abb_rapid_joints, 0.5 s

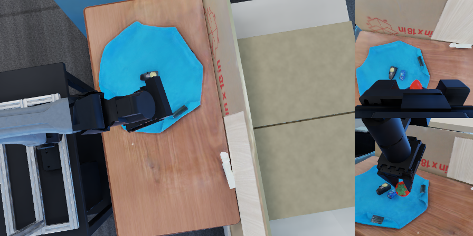R joints 0 70 50 -39 -5 -8, 269 9 77, 51 8 -86, 17 -99 0, 33. Camera 347 -86 1052, 1 7 -100, 99 -16 0
MoveAbsJ [0.2,70.2,50.1,-39.0,-4.8,-8.1], vmax, fine, tool0;
g_MoveTo 33.0;

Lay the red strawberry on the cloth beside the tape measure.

MoveAbsJ [17.8,75.5,56.3,-39.8,7.5,12.6], vmax, fine, tool0;
g_MoveTo 25.3;
